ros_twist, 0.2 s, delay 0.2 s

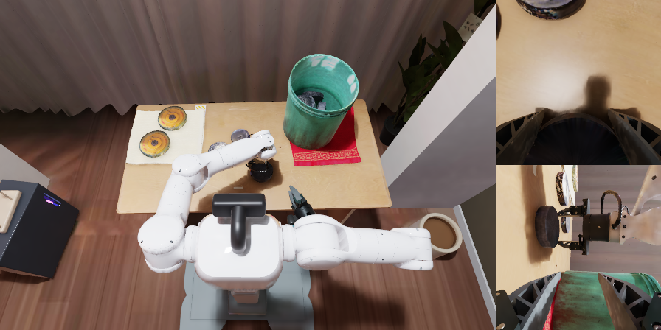R 297 -190 108, 91 41 -10, 9 4 100, 42. L 480 -61 18, 24 8 -97, 33 -94 1, 69. Camera -191 -34 1238, 47 1 -88, 0 -100 -2

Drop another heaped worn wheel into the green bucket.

right_twist: {linear: {x: -0.058, y: 0.025, z: -0.040}, angular: {x: -0.01, y: 0.02, z: -0.03}}
right_gripper: {position: 0.042}
left_twist: {linear: {x: -0.083, y: -0.041, z: 0.003}, angular: {x: -0.02, y: 0.01, z: -0.57}}
left_gripper: {position: 0.068}
